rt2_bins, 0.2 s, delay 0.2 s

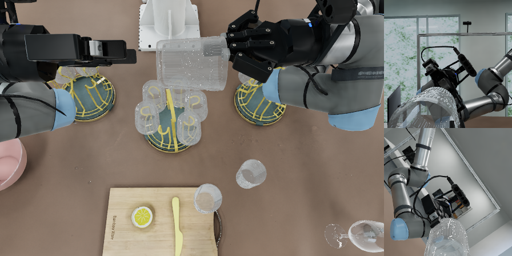R 594 -65 539, 1 100 0, 58 -1 81, 87. L 565 53 517, 5 -100 0, -100 -5 0, 7. Camera 834 -16 815, -40 9 -91, 7 100 7

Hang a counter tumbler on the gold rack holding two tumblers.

0 128 136 121 128 128 128 0 128 128 128 128 128 128 255
